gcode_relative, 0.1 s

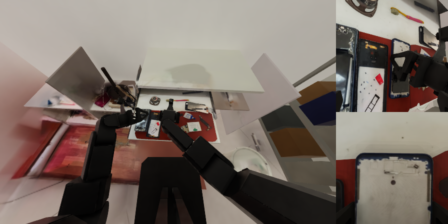R 506 9 17, 41 -5 -91, -12 -99 -1, 76. L 454 170 134, 51 -60 -62, -6 -74 67, 99. Base. Camera 217 23 593, 50 0 -87, 0 -100 0

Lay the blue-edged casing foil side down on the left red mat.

T1 G91 G1 X-0.9 Y-1.0 Z0.7 A-0.3 B0.3 C-0.2 S35.8
T2 G91 G1 X0.2 Y-1.1 Z0.4 A-0.6 B0.1 C-0.1 S99.2
